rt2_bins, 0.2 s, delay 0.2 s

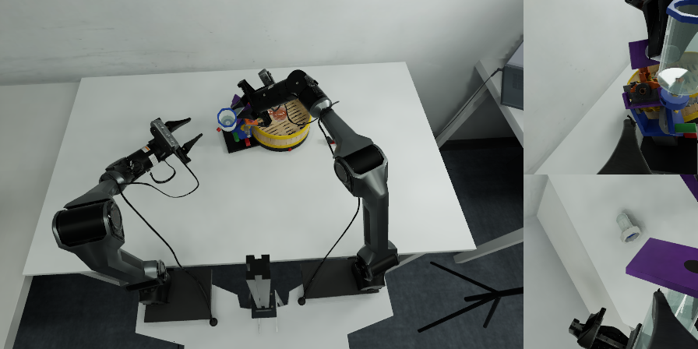R 436 45 222, 16 79 -60, -42 -50 -76, 22. L 382 173 220, 65 -74 -13, -70 -53 -47, 47. Camera -144 -4 924, 46 -1 -89, -6 -100 -1

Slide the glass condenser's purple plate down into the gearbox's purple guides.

0 135 129 128 129 145 108 234 128 128 129 128 128 128 132
